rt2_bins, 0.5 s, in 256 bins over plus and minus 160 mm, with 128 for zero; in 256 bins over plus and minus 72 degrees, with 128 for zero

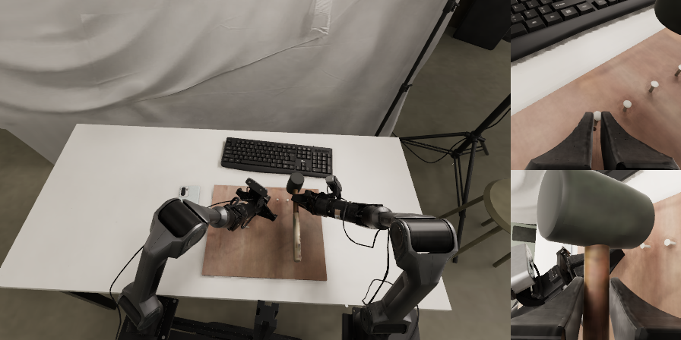R 343 -109 123, 42 79 -44, 2 -50 -87, 19. L 386 -10 40, 64 -49 -60, -61 -79 0, 6. Camera -104 15 946, 56 2 -83, 5 -100 1

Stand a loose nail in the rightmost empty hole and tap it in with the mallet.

0 128 128 128 128 128 128 255 126 129 123 128 128 128 255
